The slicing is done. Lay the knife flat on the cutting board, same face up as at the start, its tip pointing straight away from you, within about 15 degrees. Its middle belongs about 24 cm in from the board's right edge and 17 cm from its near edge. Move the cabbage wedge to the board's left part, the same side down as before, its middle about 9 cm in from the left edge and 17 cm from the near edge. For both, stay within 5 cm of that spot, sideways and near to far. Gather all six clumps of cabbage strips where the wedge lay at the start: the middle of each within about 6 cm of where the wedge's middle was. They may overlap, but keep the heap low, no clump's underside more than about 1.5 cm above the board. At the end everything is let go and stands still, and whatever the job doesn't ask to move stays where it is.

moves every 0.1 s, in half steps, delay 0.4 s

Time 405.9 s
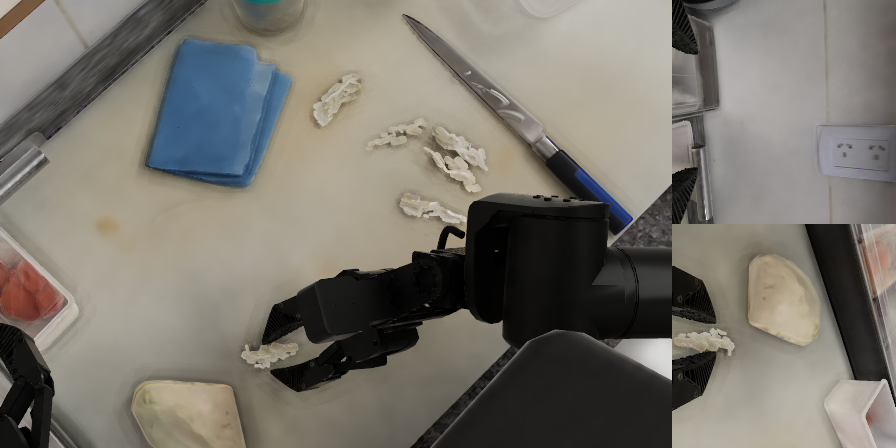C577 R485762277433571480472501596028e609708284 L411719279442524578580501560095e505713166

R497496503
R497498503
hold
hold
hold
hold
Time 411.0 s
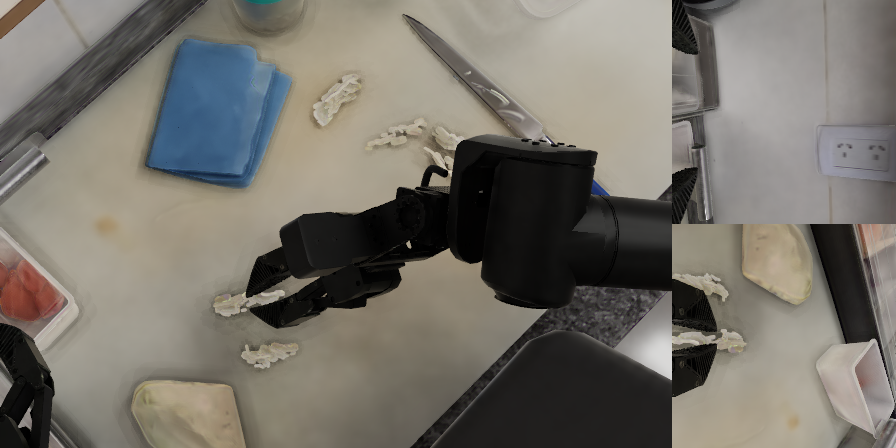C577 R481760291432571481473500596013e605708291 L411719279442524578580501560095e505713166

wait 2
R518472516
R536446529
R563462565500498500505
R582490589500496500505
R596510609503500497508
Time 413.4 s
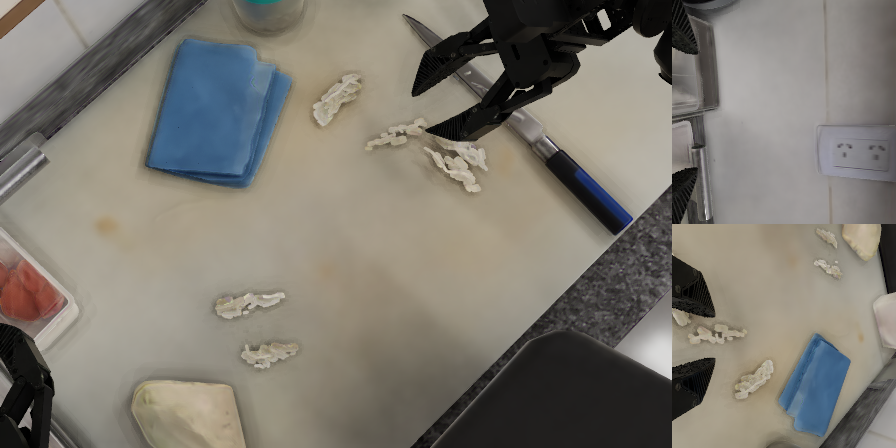C577 R523755339433571477468500595040e630687300 L411719279442524578580501560095e505713166

R493506499500500500460
R497500503500500500470
R499500502500500500483
R500500500500500500483
R498500499500500500483
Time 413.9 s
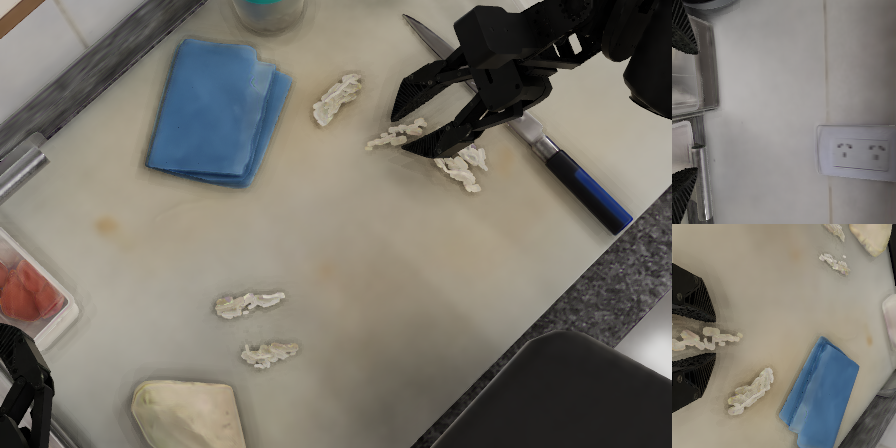C577 R518762337433571477468500595024e626691300 L411719279442524578580501560095e505713166

R491470489
R483442477
R458452442
R440482411502502501490
R428496388
R424494389
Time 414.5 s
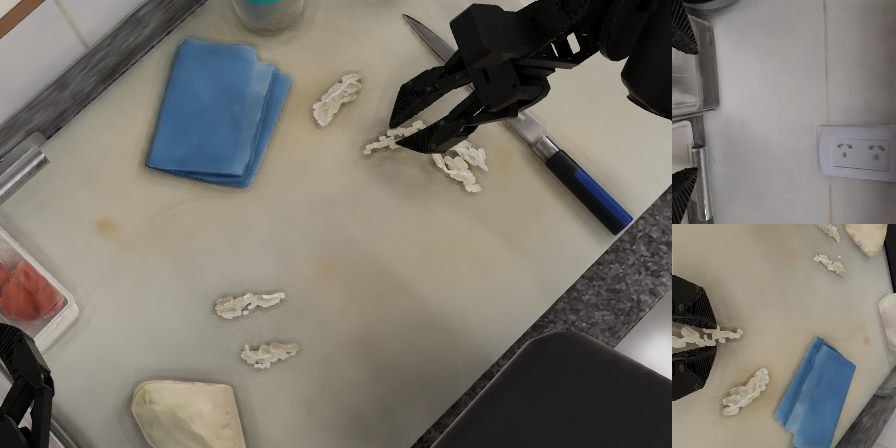C577 R517759335433571477468501595017e626691300 L411719279442524578580501560095e505713166

R423492391500500503490
R421490392500502503490e448552468
R420490388e438554465
R417488388496500505490
R428492400
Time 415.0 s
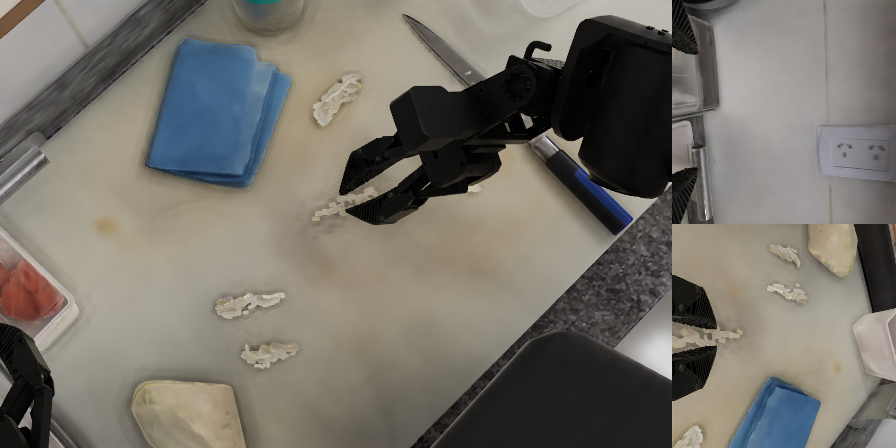C577 R503756314433572479470500595017e622696296 L411719279442524578580501560095e505713166

R434494414499500504490
R459514446
R480528472
R497528495500502497514
R501512496500502497512
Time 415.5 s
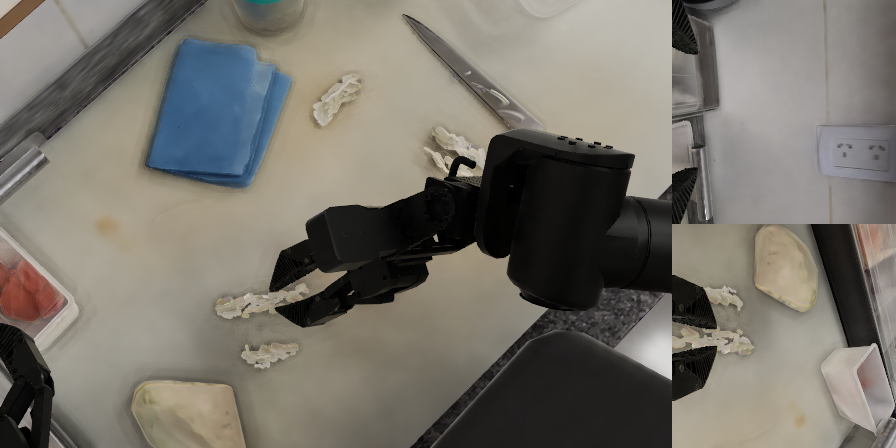C577 R485756289433571480472500596017e609707289 L411719279442524578580501560095e505713166

R498500499500500500510
hold
hold
hold
hold
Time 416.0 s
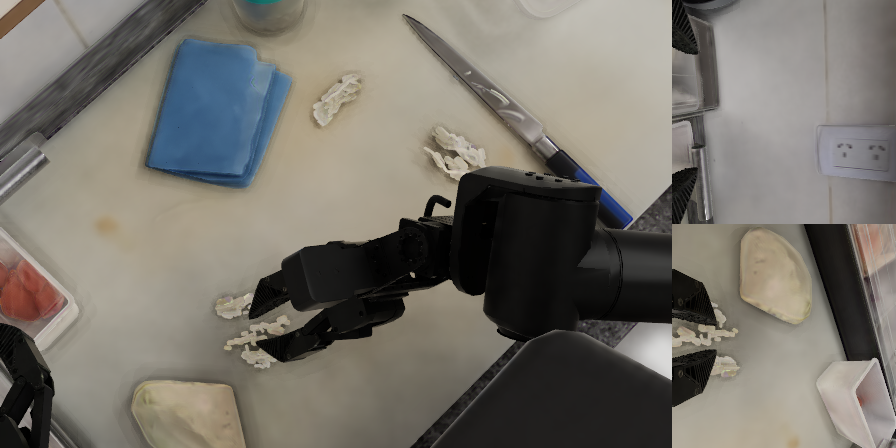C577 R482760284432571481473500596026e605709286 L411719279442524578580501560095e505713166

R517478526
R535456549
R548470594503500500507
R551492618500498500507
R557508642503500497509
R557508642503500497506
R555508638503500497508
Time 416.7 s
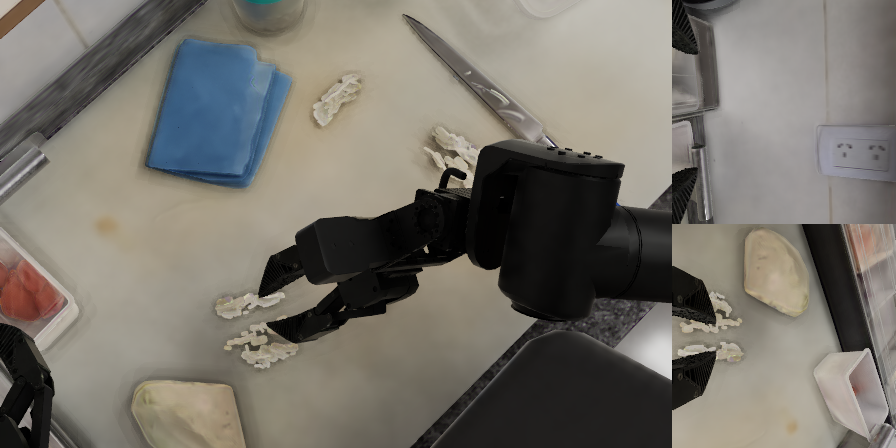C577 R485754290432570479471501596028e608707289 L411719279442524578580501560095e505713166

R555508638503500497506
R553504638503500500508
R553502638503500500506
R544502615501500498507
R534500593e485492527
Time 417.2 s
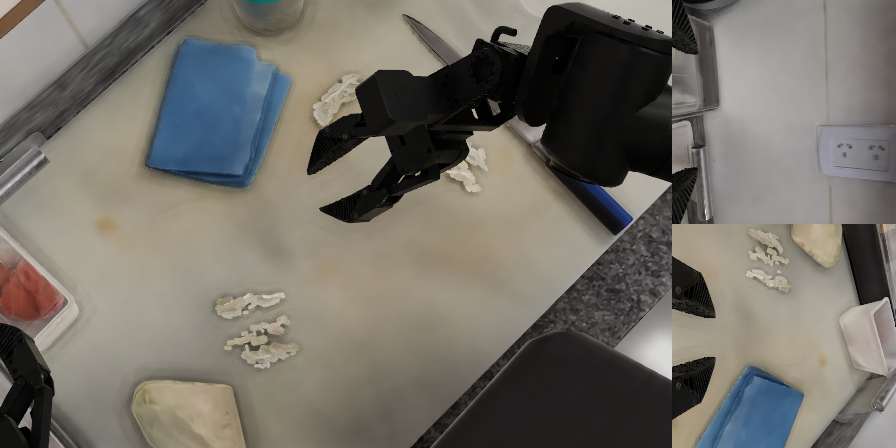C577 R498754322433570477469501595039e616699300 L411719279442524578580501560095e505713166

R516498548e488500511
R504498520
R497500500
hold
hold
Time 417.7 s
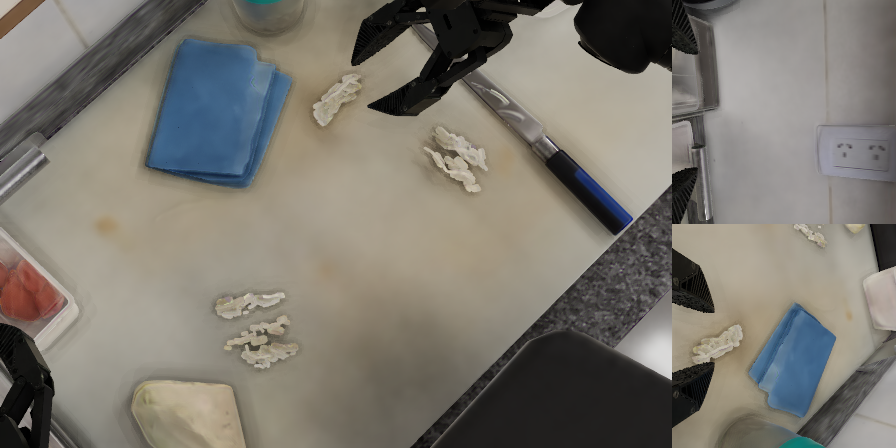C577 R508754348433571477468500595048e616694308 L411719279442524578580501560095e505713166

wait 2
R479516490
R459530483
R462536483
R475534492
R489522498500500500460
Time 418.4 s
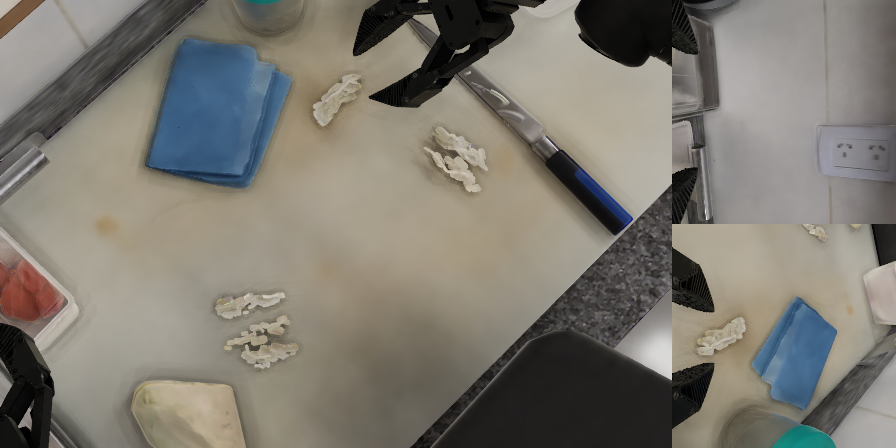C577 R508755349433571478468500595049e615694308 L411719279442524578580501560095e505713166

R494508500500500500460
R497500503500500500460
R499500502500500500477
R500500500500500500490
R500500500500500500490
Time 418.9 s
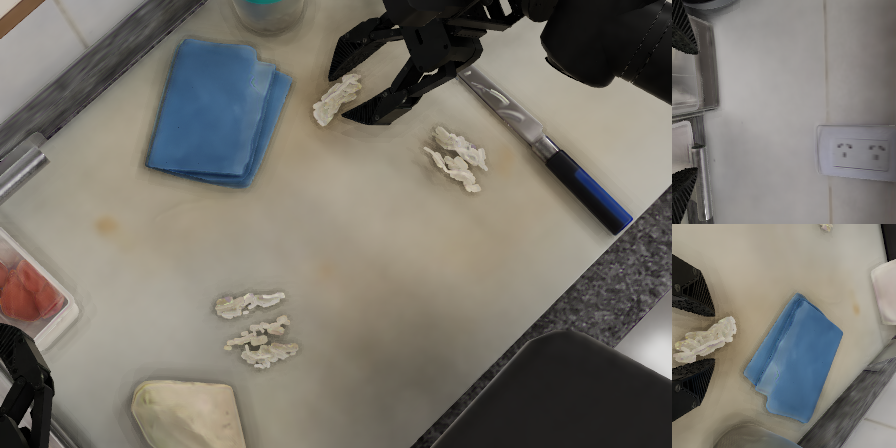C577 R502762347433571477468500595032e610698308 L411719279442524578580501560095e505713166

R499470483500500500490
R498440469
R496454425
R495484387502502501490
R494504360
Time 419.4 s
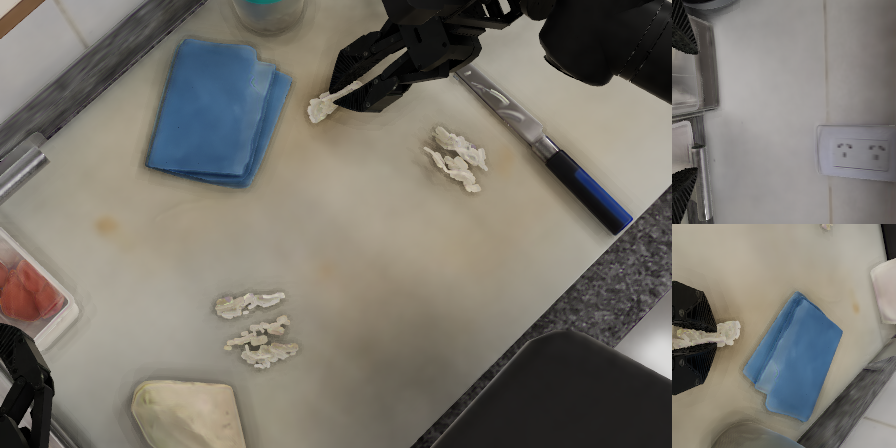C577 R502761346433571477468500595011e610698307 L411719279442524578580501560095e505713166

R494504357497502500490
R494502360
R494502357496502499490
R493502359e511518433
R491500357
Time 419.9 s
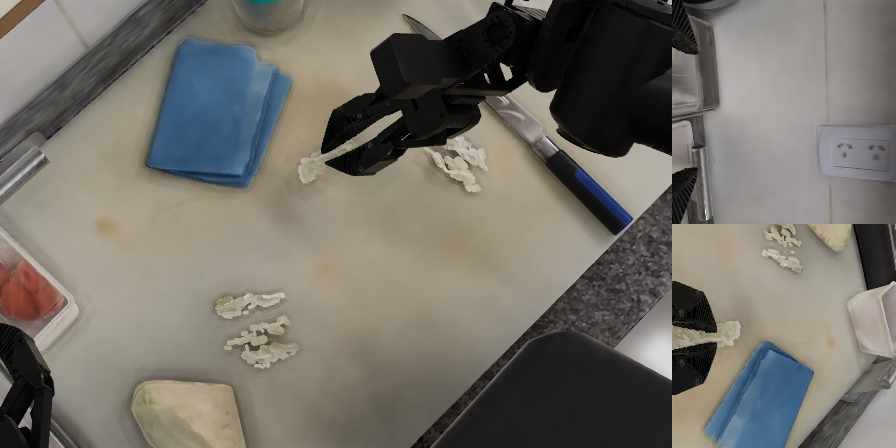C577 R499754325432571480470499595011e617699299 L411719279442524578580501560095e505713166

R491504376496500502490
R495510395
R500528439
R502542470498500499490
R504534495500502497514
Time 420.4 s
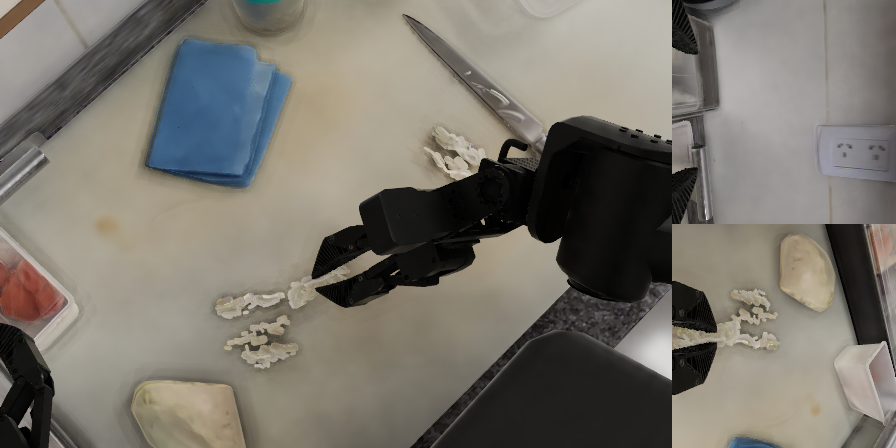C577 R497754292432571481472499596011e620702284 L411719279442524578580501560095e505713166

R504514493498502499512
R503504497498500499510
R503502497
hold
hold
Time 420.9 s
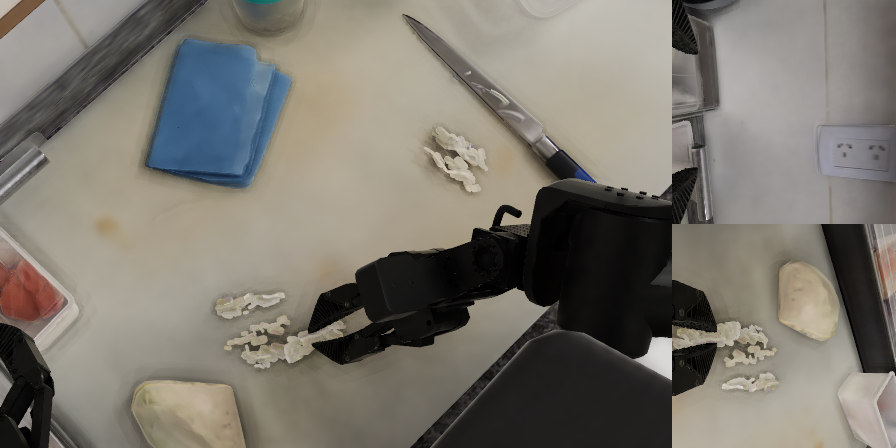C577 R496760282432571481472500596015e621703279 L411719279442524578580501560095e505713166

hold
R519476511500506500510
R537450521500512500510
R564462548500530500508
R584486568500546500500
R599504572498554499500
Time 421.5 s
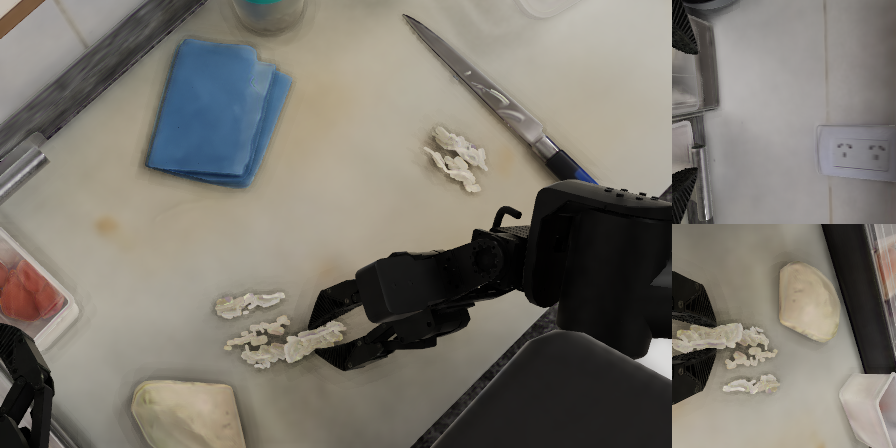C577 R497760282432571481473500596023e622702277 L411719279442524578580501560095e505713166

R601508569497554497500
R603510571497554497500
R600506574497554497500
R599506572497554497500
R593502575498554499500
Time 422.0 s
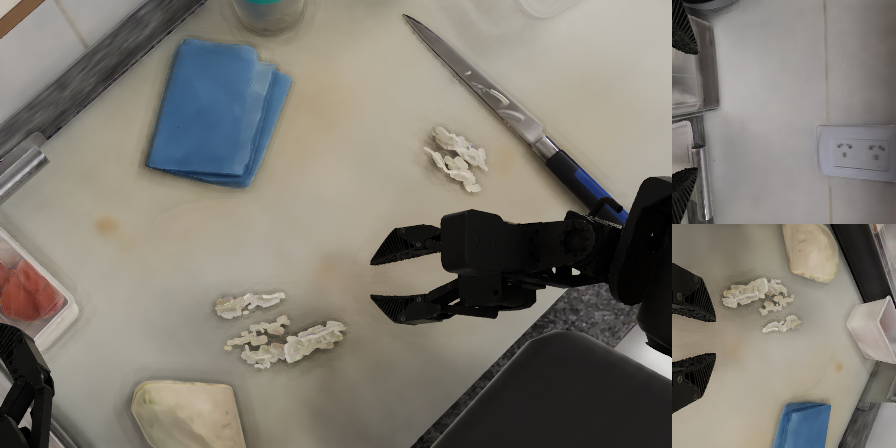C577 R513753297429570505506499600031e632693260 L411719279442524578580501560095e505713166

R577504561500544500500e494476455
R560502547500534500500e504480483
R537504521500516497500
R515502507
hold
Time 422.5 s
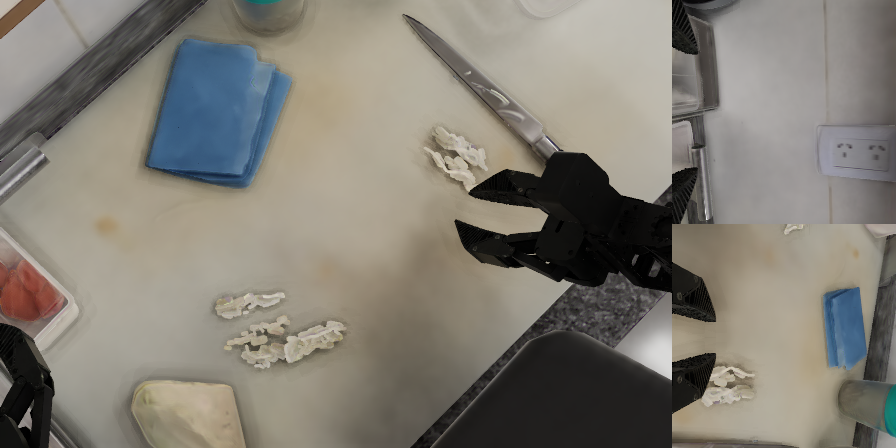C577 R536754316438570535550501587031e631684236 L411719279442524578580501560095e505713166

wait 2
R488524508
R476546516
R466538521500498500496e500538555
R463520524e507530562
R477506517503498500469
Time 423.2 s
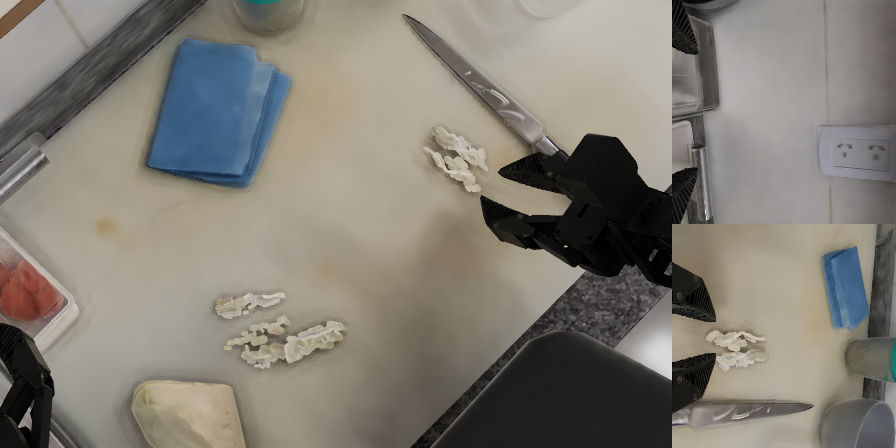C577 R542755321443571542559500581031e632683235 L411719279442524578580501560095e505713166

R489502506502498501471
R497500500500500500480e514494517
R499500502500500500492e513494516
R500500500500498500492
R500500500500498500492
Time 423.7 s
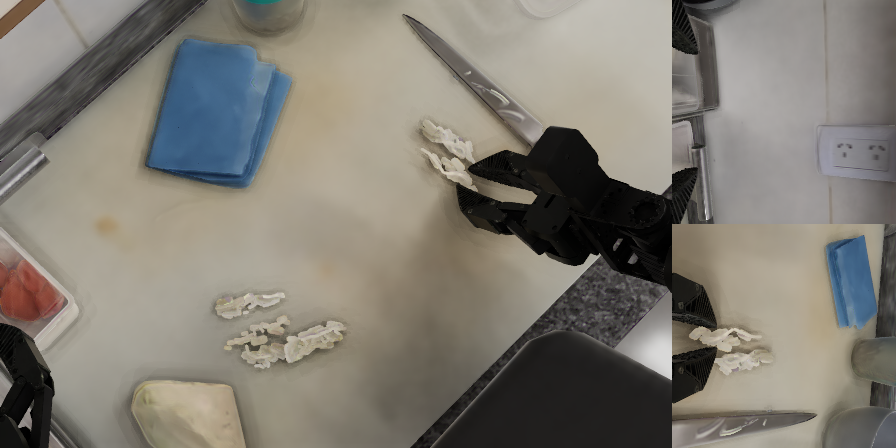C577 R536762324443571542559500581014e631689243 L411719279442524578580501560095e505713166

hold
hold
hold
hold
hold
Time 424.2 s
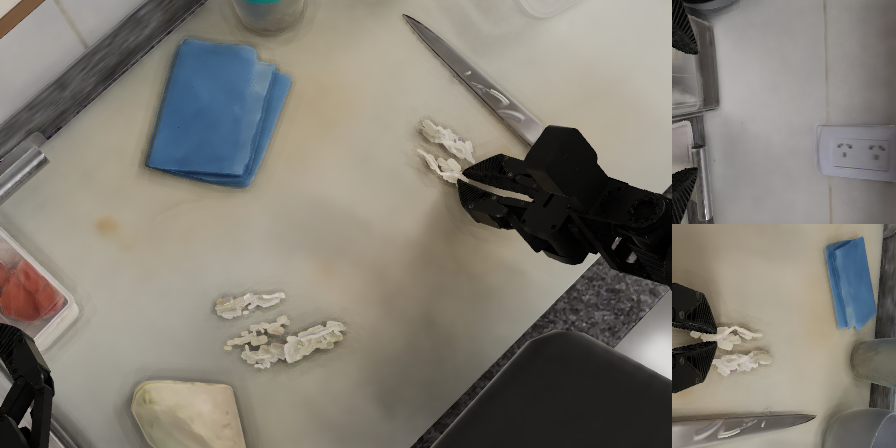C577 R536762324443571541559500581009e632689245 L411719279442524578580501560095e505713166

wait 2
R486470488500490500492
R470440477500482500492
R437450459502462501492
R412478443503444503492e521508611
R405494436502438501492e508516634
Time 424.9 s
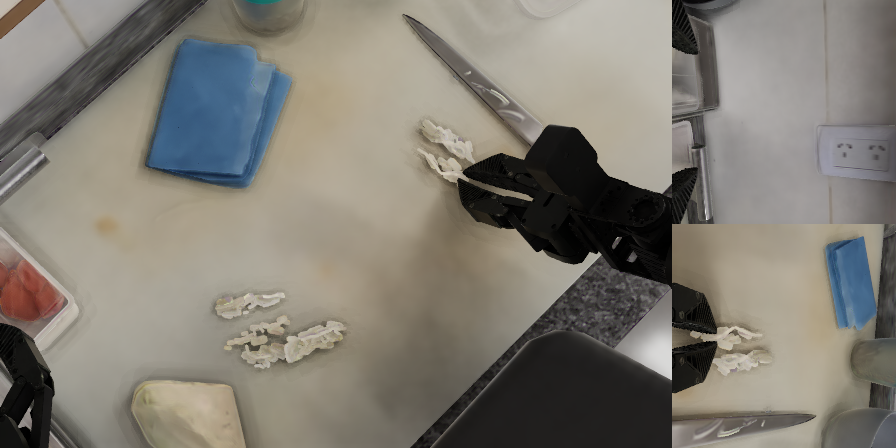C577 R535761324443571540558500582009e633689247 L411719279442524578580501560095e505713166

R406498435503438500492
R403496438504438501492
R405494439504438501492
R416498451504446501492
R423502460503454503492
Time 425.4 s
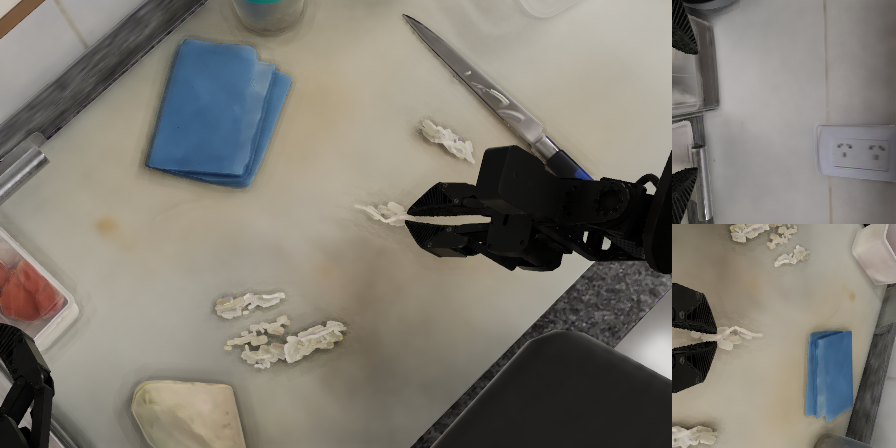C577 R518755310431571514521501598008e636690267 L411719279442524578580501560095e505713166

R450520481503472503492
R474536499504488501492
R496530499501496498514
R497510497498500499512
R496498499499500502510
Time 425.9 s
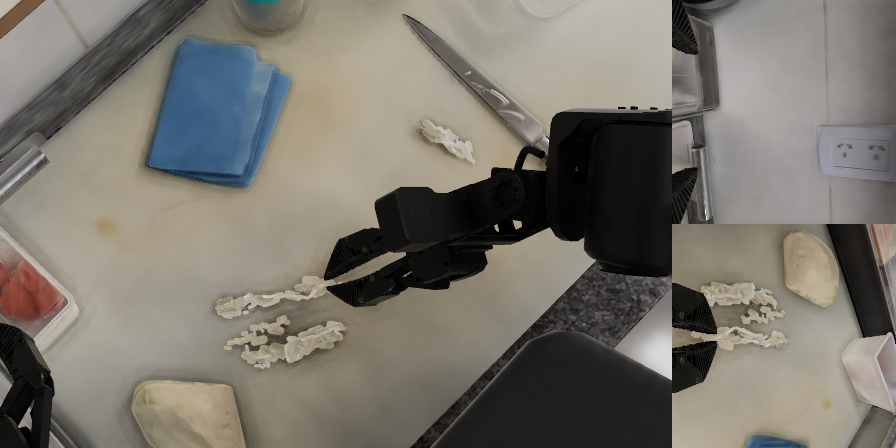C577 R499756295431571482476501597008e624696294 L411719279442524578580501560095e505713166

R497498500
hold
hold
hold
R521472513500506500510
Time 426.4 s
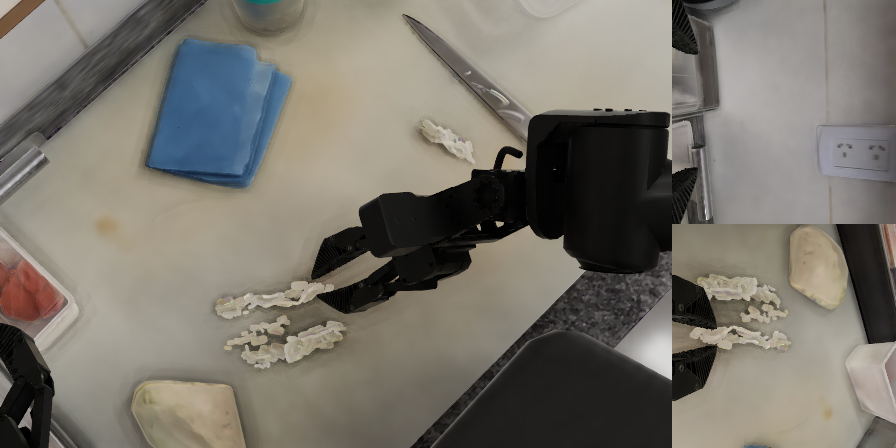C577 R497761295432571481473500596018e622697296 L411719279442524578580501560095e505713166

R543446527500514500510
R572460560503532500511
R595490582501546498507
R610508584497552497507
R611510586497554497505
R608510586498554499507
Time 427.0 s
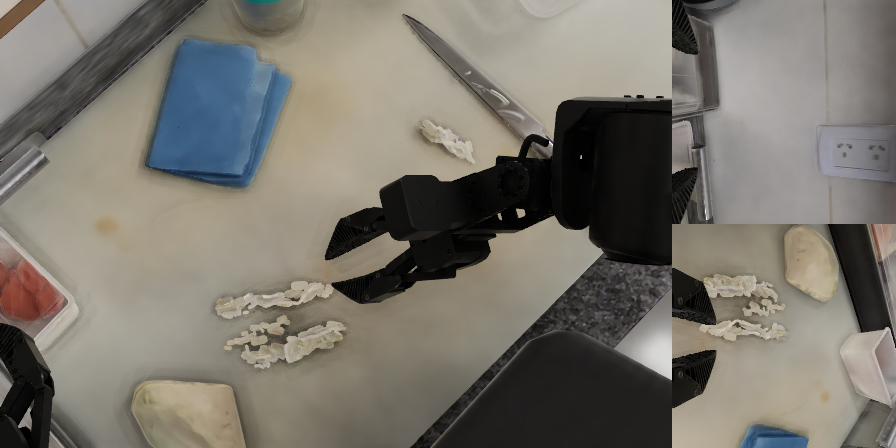C577 R502754300430570486481500598027e627693293 L411719279442524578580501560095e505713166

R607506587498554499505e510490384
R589506572498544499506e496500407
R569502557500536500500
R536500531500518500500
R513502509500506500500
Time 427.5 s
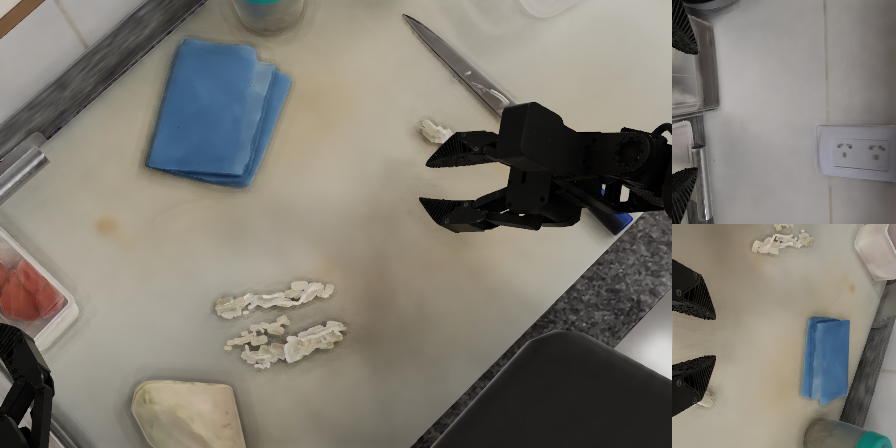C577 R527754323431571518525500597036e640686271 L411719279442524578580501560095e505713166

hold
hold
hold
hold
R482514508
